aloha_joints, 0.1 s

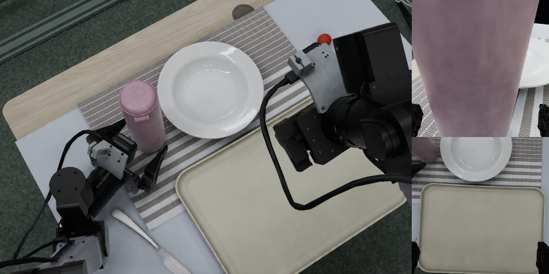R joints -13 78 100 -85 -6 -13, 275 -268 304, 46 2 -89, 3 -100 0, 94. L joints -22 136 68 57 43 9, 469 -84 57, 41 -90 -14, -91 -41 -1, 94. Camera 116 -6 956, 30 -19 -93, -52 -85 0
[-0.384, 2.374, 1.191, 0.987, 0.746, 0.154, 1.00, -0.219, 1.355, 1.741, -1.488, -0.108, -0.226, 1.00]

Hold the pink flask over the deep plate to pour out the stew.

[-0.403, 2.389, 1.226, 0.935, 0.692, 0.148, 1.00, -0.219, 1.355, 1.741, -1.488, -0.108, -0.226, 1.00]
